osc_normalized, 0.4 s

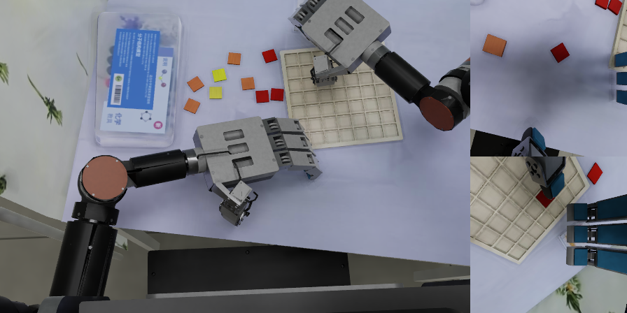R 549 -153 45, 16 -26 -95, -98 -12 -13, 17, tips -101 -69 134, -90 -97 126, -65 -113 122, -39 -128 118. L 270 -2 34, -12 15 -98, 70 -69 -20, 141, tips -105 37 147, -155 201 129, -125 218 128, -93 232 128. Camera 85 36 907, 28 -1 -96, -4 -100 0

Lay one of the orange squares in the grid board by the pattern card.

[-0.029, 0.123, -0.001, 0.011, -0.015, 0.040, 0.72, 0.000, 0.000, 0.000, 0.000, 0.000, 0.000, 0.000, 0.000, 0.000, 0.000, 0.000, 0.000, 0.000, 0.000, 0.000, 0.000, 0.000, 0.000, -0.96, 0.000, 0.000, 0.000, 0.000, 0.000, 0.000, 0.000, 0.000, 0.000, 0.000, 0.000, 0.000]
